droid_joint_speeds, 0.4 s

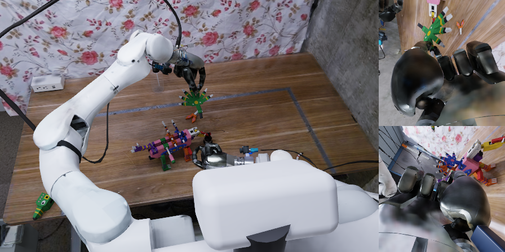R joints -60 -58 -34 -116 -141 -13 -35, 430 -3 149, 87 43 -24, 39 -90 -22, 0, tips 7 -168 230, 6 -172 232, 9 -149 145, 31 -152 139, 49 -153 126. L joints -20 37 67 -95 2 13 -58, 559 -24 310, -39 -16 -91, 88 -37 -31, 5, tips -28 163 220, -28 177 218, -17 158 128, 3 162 122, 21 171 111. Camera -174 120 1060, 61 -9 -78, -15 -99 0

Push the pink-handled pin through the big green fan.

[-0.08, 0.26, -0.16, 0.20, 0.16, -0.19, -0.19, 1.00, 0.000, 0.000, 0.000, 0.000, 0.000, 0.000, 0.000, 0.000, 0.000, 0.000, 0.000, 0.000, 0.000, 0.000, 0.000, 0.07, 0.35, -0.11, -0.25, 0.01, -0.56, 0.12, 1.00, 0.000, 0.000, 0.000, 0.000, 0.000, 0.000, 0.000, 0.000, 0.000, 0.000, 0.000, 0.000, 0.000, 0.000, 0.000]
